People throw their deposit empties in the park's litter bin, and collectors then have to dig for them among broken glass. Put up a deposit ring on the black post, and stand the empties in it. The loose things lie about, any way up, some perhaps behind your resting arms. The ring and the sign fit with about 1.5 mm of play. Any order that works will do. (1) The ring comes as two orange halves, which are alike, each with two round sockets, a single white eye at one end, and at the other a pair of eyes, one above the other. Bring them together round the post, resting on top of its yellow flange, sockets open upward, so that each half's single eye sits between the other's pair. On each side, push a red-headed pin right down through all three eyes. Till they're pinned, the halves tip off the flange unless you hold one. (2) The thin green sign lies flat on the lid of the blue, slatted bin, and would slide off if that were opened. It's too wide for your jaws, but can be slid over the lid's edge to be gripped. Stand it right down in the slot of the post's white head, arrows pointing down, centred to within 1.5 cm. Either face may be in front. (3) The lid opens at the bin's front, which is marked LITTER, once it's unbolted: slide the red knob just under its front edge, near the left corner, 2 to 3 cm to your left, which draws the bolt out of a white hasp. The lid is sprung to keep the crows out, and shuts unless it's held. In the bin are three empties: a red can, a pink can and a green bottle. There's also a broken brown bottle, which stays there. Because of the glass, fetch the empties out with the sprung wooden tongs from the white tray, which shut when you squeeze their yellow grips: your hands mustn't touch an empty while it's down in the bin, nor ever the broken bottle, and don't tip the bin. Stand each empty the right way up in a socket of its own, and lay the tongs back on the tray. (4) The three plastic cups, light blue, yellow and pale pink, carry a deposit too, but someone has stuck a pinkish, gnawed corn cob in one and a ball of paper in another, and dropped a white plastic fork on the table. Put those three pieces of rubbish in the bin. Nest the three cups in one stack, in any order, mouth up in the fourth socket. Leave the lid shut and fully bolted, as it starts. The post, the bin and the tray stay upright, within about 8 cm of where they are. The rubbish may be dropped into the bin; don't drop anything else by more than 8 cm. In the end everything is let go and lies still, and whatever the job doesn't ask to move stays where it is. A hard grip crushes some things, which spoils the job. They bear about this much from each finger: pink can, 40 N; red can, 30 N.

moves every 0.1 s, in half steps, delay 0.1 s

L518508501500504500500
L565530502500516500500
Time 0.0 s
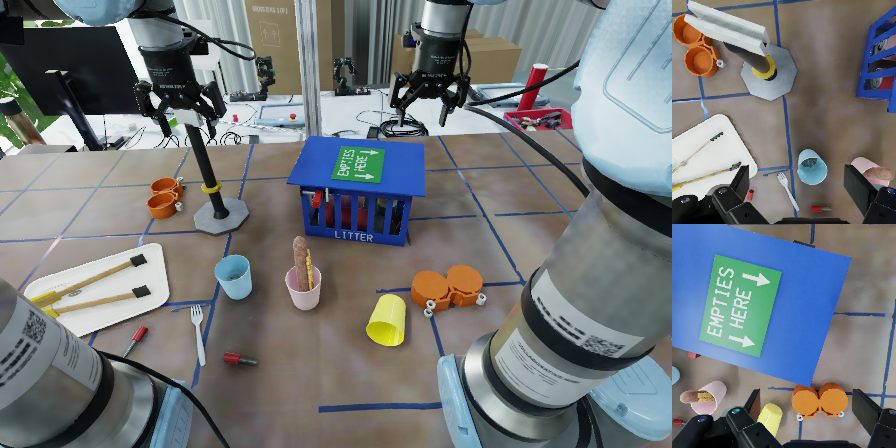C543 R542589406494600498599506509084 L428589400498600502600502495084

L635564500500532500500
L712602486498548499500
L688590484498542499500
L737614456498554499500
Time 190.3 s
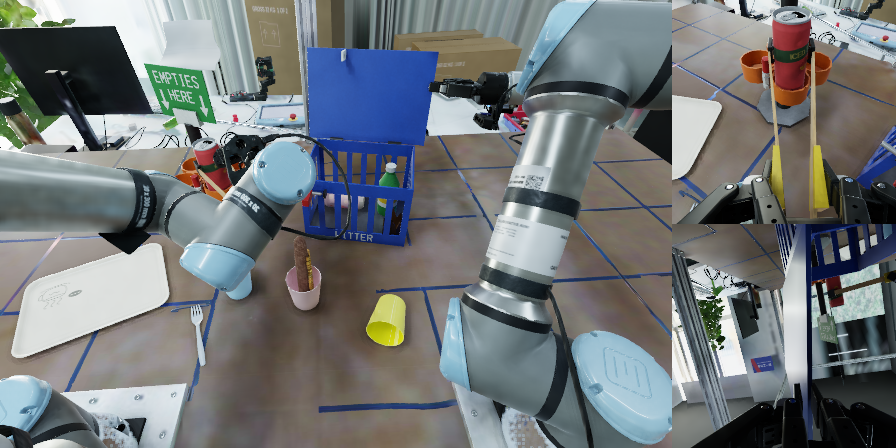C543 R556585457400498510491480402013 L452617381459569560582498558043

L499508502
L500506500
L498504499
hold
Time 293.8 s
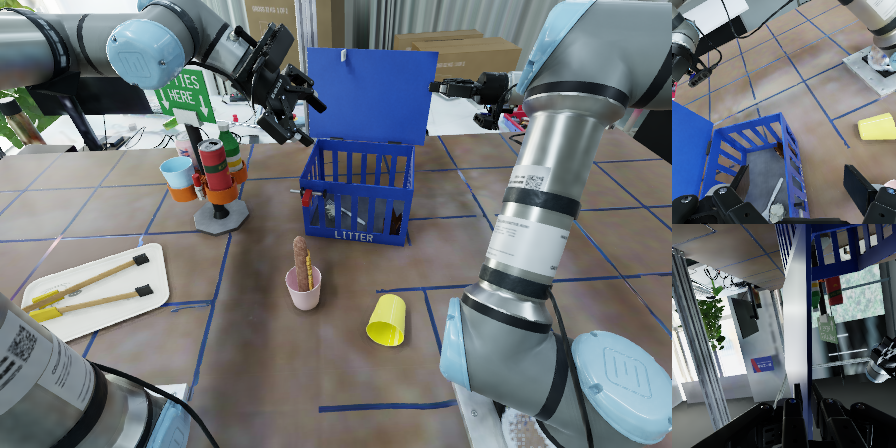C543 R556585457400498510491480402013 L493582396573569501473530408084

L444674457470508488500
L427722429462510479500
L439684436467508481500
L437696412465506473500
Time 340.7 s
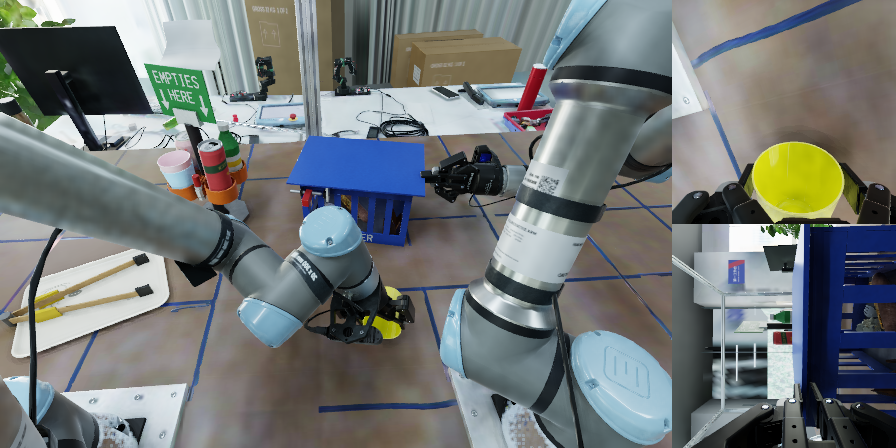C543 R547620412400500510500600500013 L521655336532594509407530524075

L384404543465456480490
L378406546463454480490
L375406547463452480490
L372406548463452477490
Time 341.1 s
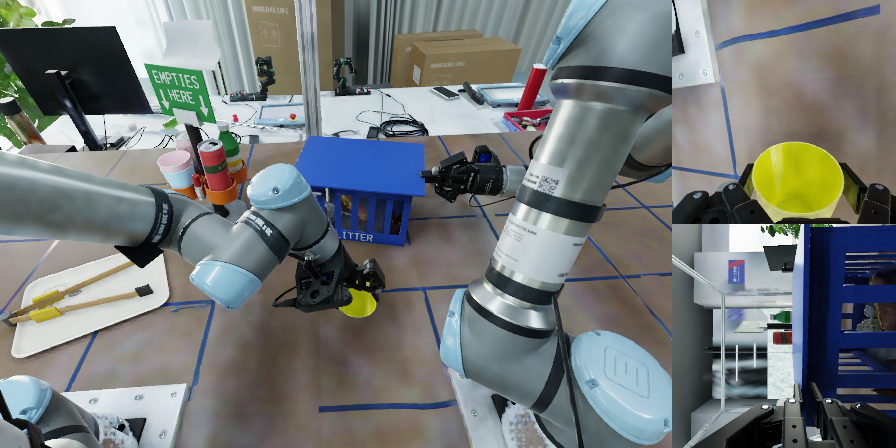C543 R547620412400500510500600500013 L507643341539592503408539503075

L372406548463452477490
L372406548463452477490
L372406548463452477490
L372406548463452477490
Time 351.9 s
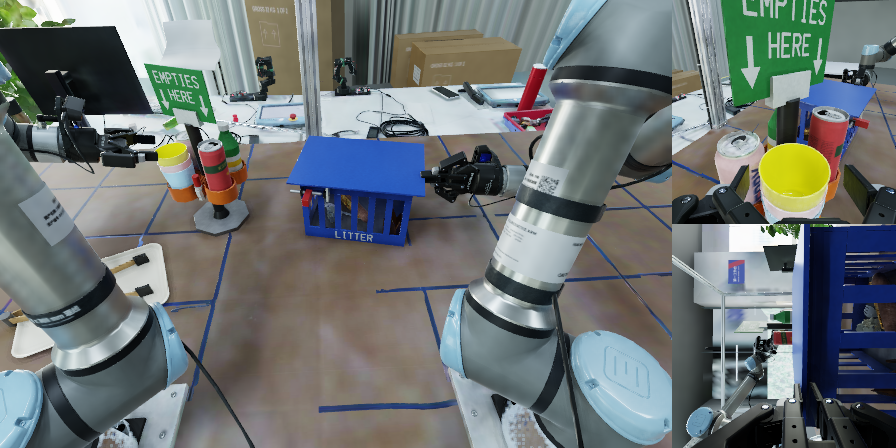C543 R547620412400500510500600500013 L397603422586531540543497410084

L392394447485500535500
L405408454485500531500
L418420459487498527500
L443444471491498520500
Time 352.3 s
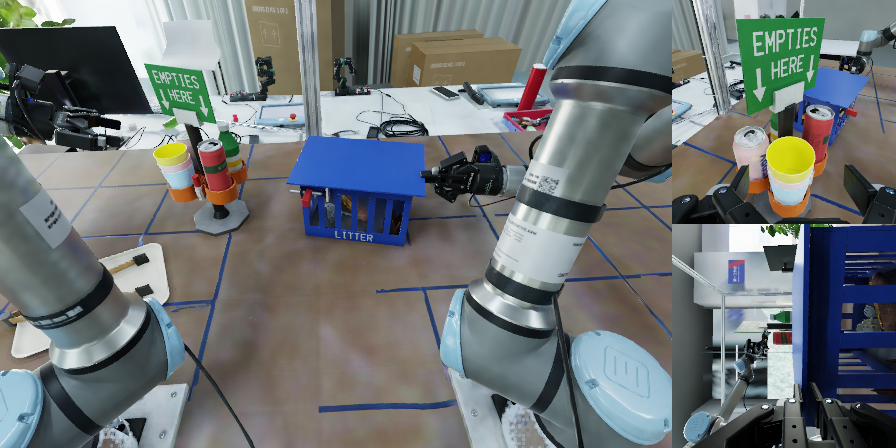C543 R547620412400500510500600500013 L384591416581544538543498410084

L464464482495498513500
L481478489498500508500
L490488494
L495492497
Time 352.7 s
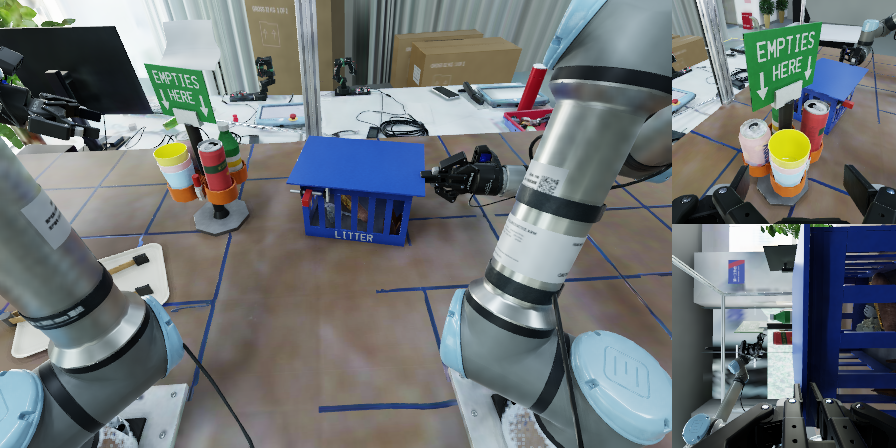C543 R547620412400500510500600500013 L379586413578550537544498410084

L497494498
L498496499
hold
hold
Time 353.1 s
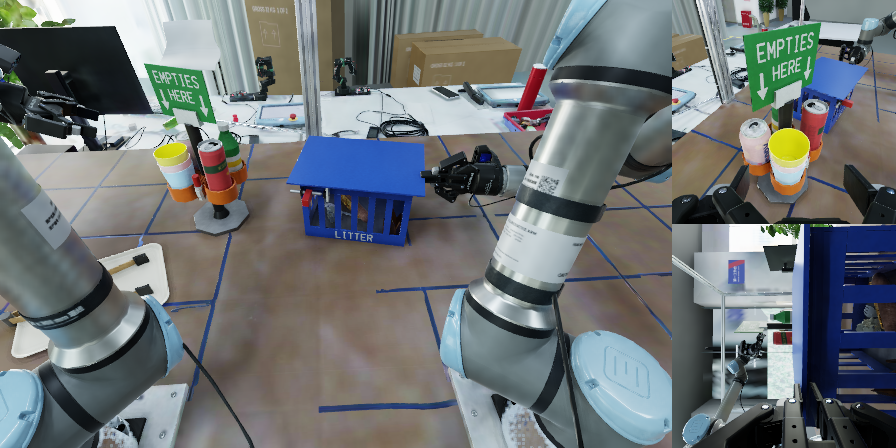C543 R547620412400500510500600500013 L378585413578551536543498410084

hold
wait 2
R511498497500500500513
R524498495500498500513
R535498494500498500513
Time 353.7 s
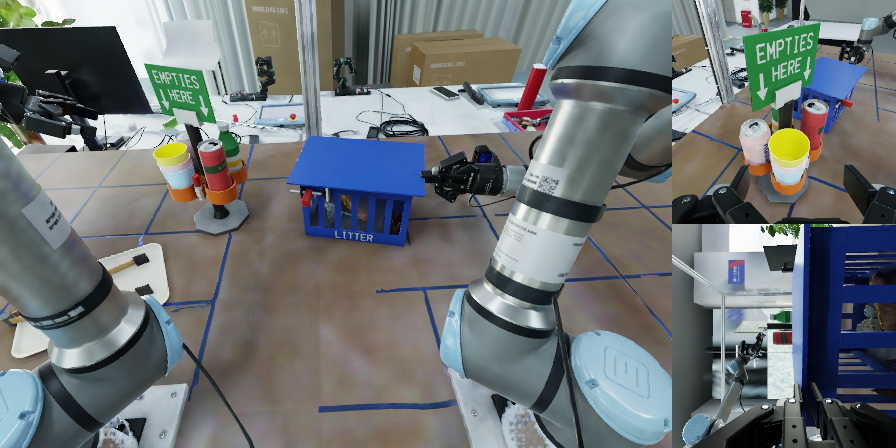C543 R547620411400500510500600500013 L378585413578551536543498410084

R542498494501498498513
R546490482495490488500
R552480469490482476500
R551468458486472464500
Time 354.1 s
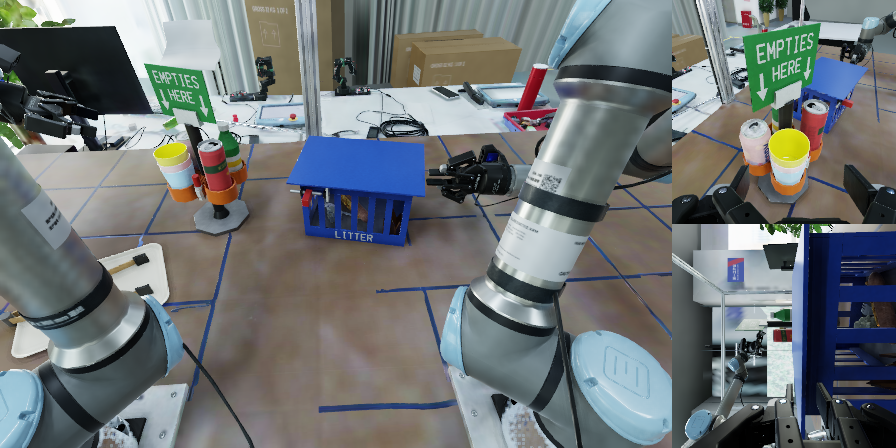C543 R552620410400501508501600500026 L379585413578551536543498410084

R548462451483468456500
R545458447482464451500
R543456444483462449500
R542456446481462448500
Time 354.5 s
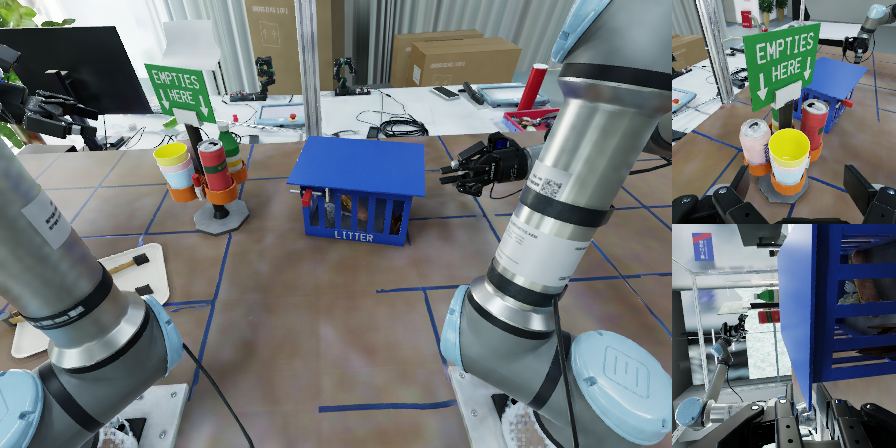C543 R557615405402517494518598494026 L379585413578551536543498410084

R538456444483462449500
R535460451484466455500
R530466459486472463500
R521476471490480474500
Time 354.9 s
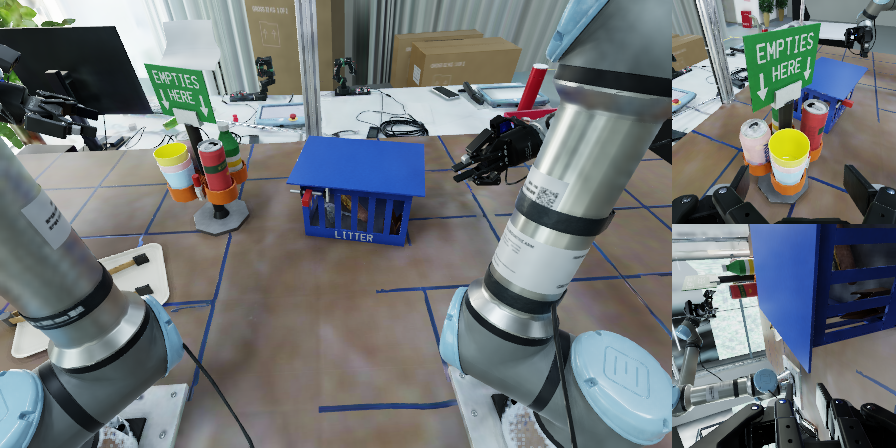C543 R562610398409536477538592492026 L379585413578551536543498410084

R514484483494488483500
R508490491497492489500
R505494496498496495500
hold
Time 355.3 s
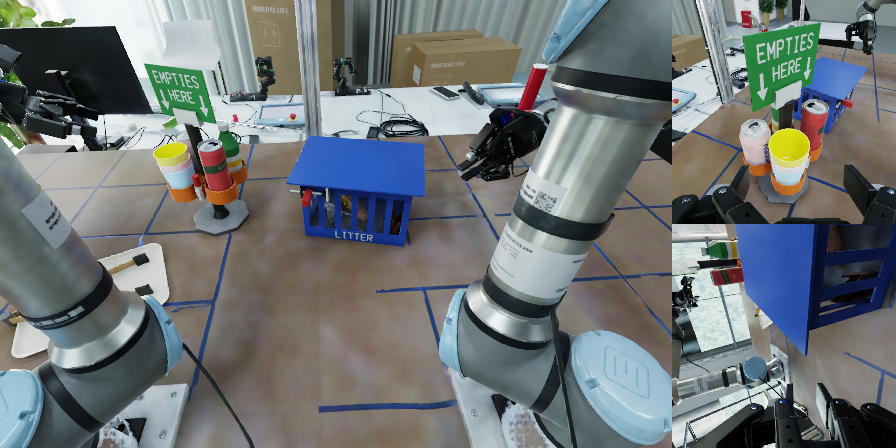C543 R564608395415543470547588491026 L379585413578551536543498410084

hold
R497500498
R486504492497496494500
R470510483494490485500
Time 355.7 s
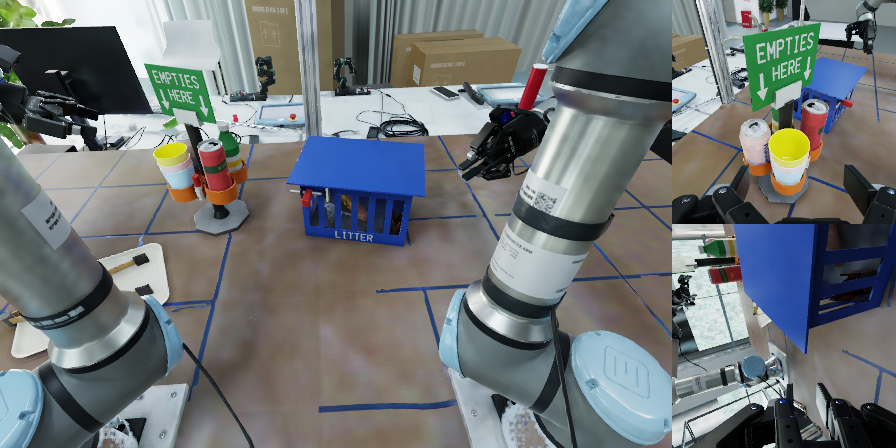C543 R564608395415543469548587492026 L379585413578551536543498410084

R454518472490482476500
R436524462488476464500
R423530453487472454500
R416534446488470443500
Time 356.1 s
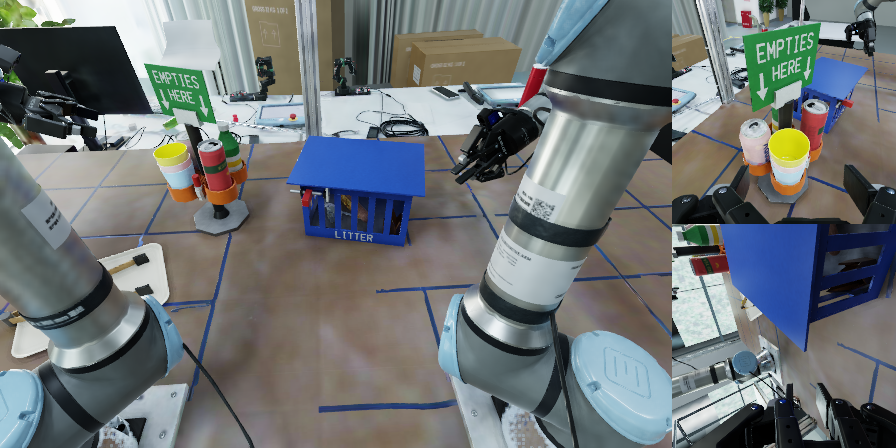C543 R559609392422550462556582492026 L379585413578551536543498410084

R410536443491470433500
R409534442497472427500
R407532446504474420500
R406526450514478418500
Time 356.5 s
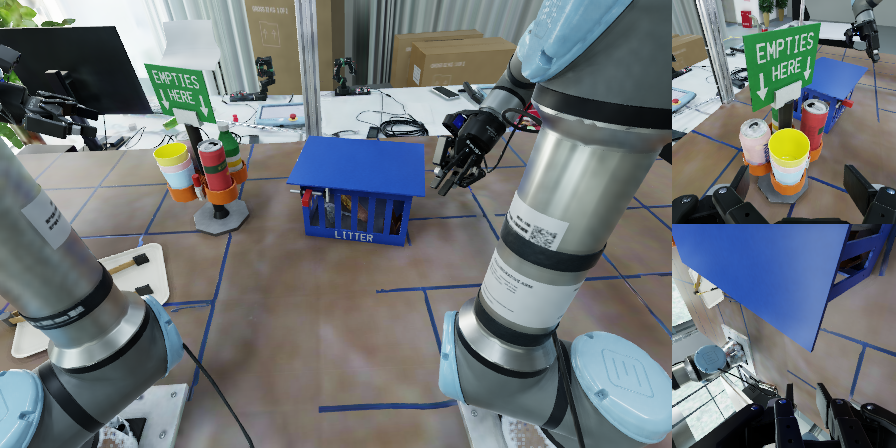C543 R549613385443566451577564498026 L379585413578551536543498410084

R407520457521484418500
R408510464531490421500
R409500470538496427500
R410490477545500436500
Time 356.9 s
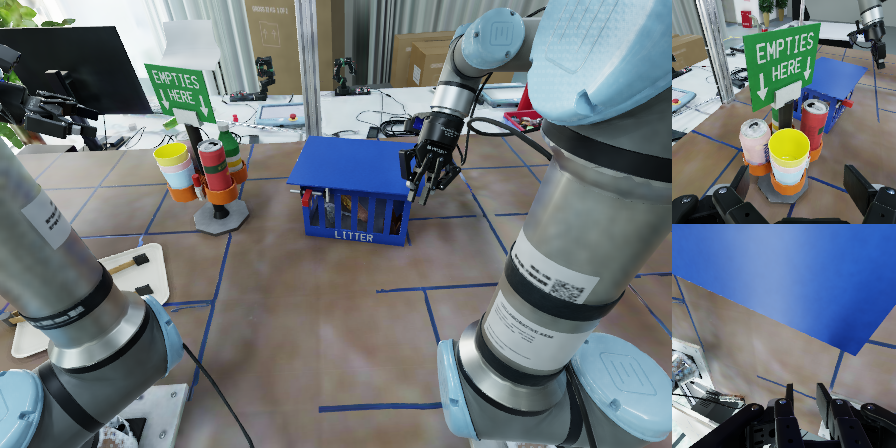C543 R539616380470582451592538507026 L379585413578551536543498410084

R412482481549504445500
R416476483550508455500
R421472486547510465500
R430472486542510473500
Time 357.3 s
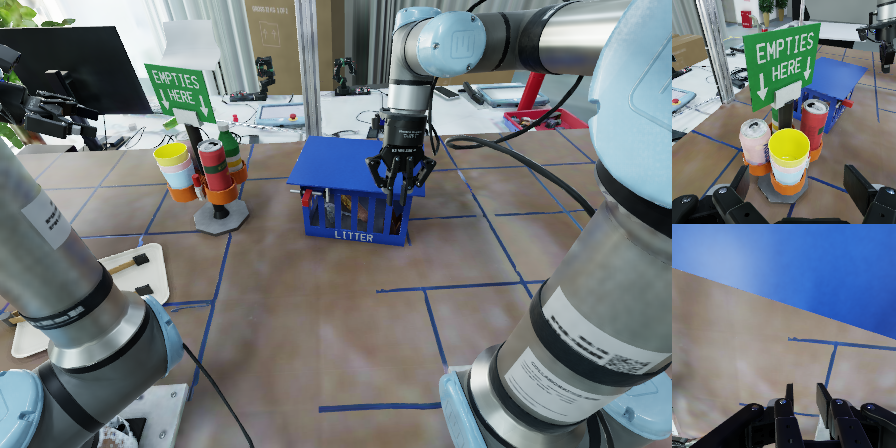C543 R527614378496596471599507511026 L379585413578551536543498410084

R442474488536508481500
R457480490527506488500
R472488493517504494500
R484494496509502496500
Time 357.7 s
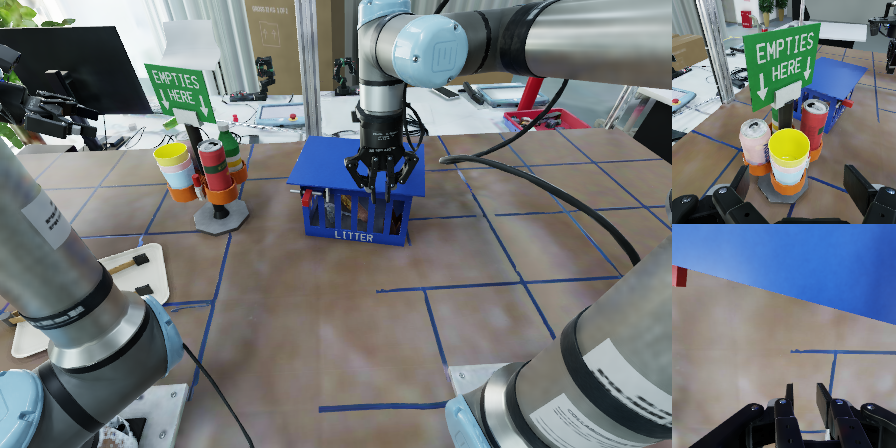C543 R520611376505599486600496508026 L379585413578551536543498410084

R492498498
R497502498
hold
R492506507503502499500
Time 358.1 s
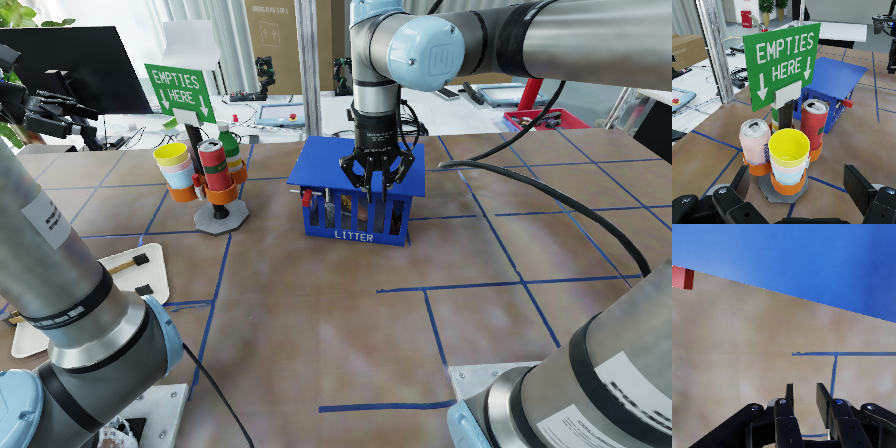C543 R519610376506599489600495507026 L379585413578551536543498410084

R475516528511506497500
R447530553522510494500
R414542580536516493500
R380552600547522494500
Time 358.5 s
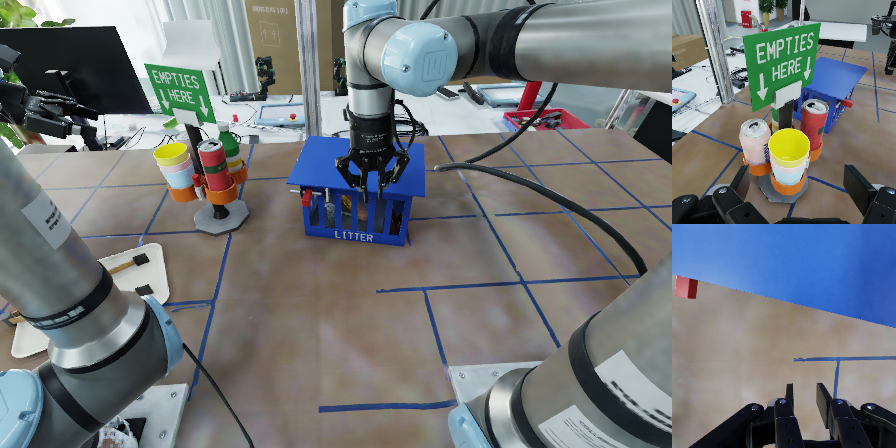C543 R516611379507600493600493505026 L379585413578551536543498410084

R350558609556526499500
R331560602560530504500
R325556588559530510500
R339548566552526513500
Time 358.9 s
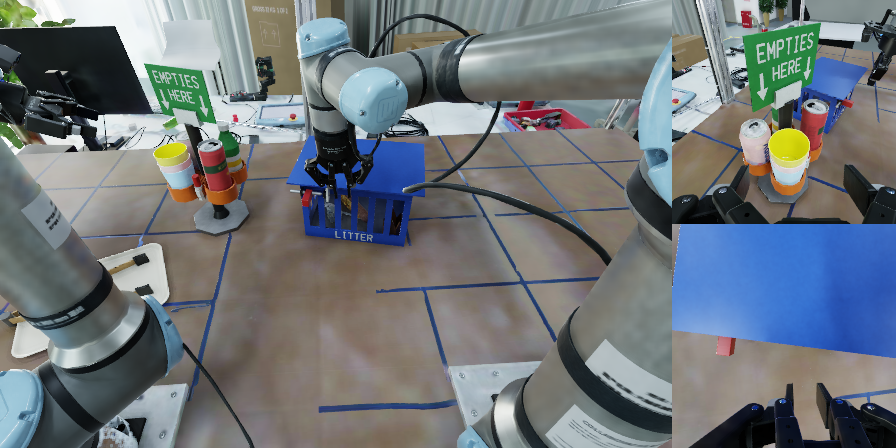C543 R500618392509599514599492493026 L379585413578551536543498410084

R372536545539520513500
R414524527526514510500
R448514515515508506500
R474508506508504502500
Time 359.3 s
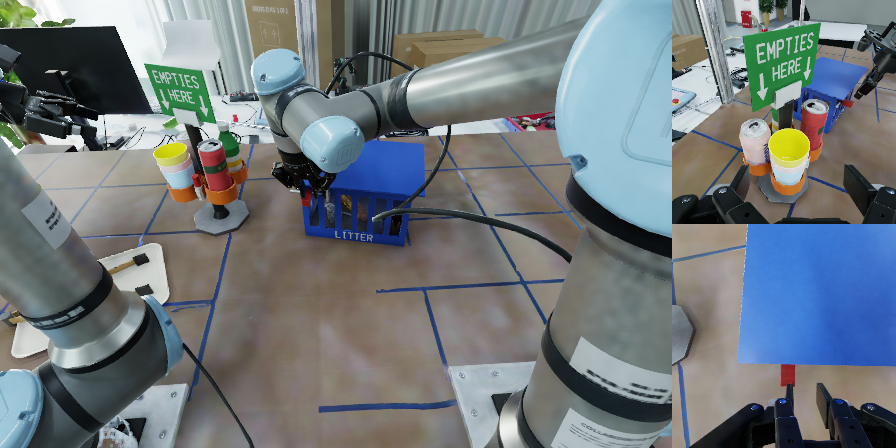C543 R483622398507595531599499483026 L379585413578551536543498410084

R487506502
R495504502
hold
hold
